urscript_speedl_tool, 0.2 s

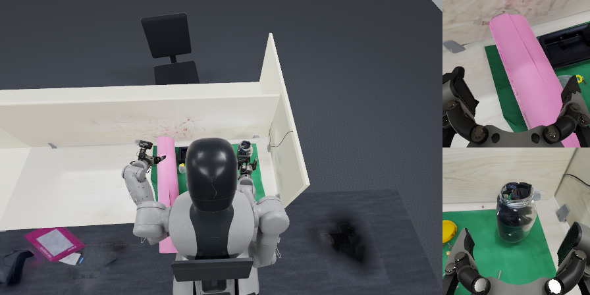R 158 1225 601, 8 20 98, 99 -8 -7, 121. L -402 1200 612, 17 60 78, 97 1 -22, 121. Camera 1397, 0 88 48, 100 0 0

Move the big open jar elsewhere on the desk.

speedl(in_tool([0.001, -0.013, 0.025, -0.13, 0.03, -0.01]), a=5) # right
rq_move(0) # right
speedl(in_tool([0.000, 0.000, 0.000, 0.00, 0.00, 0.00]), a=5) # left
rq_move(0) # left
